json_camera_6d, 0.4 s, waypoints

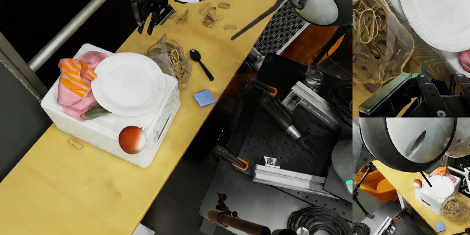R -96 -273 885, -35 69 63, -85 4 -52, 28. Camera 945, 0 -41 -91
{"arm": {"position": [-0.096, -0.273, 0.885], "rotation": [0.383, 0.724, -0.574, -0.853, 0.040, -0.520], "gripper": 0.028}}

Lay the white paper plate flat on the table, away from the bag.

{"arm": {"position": [-0.115, -0.267, 0.890], "rotation": [0.800, 0.529, -0.284, -0.439, 0.192, -0.878], "gripper": 0.028}}
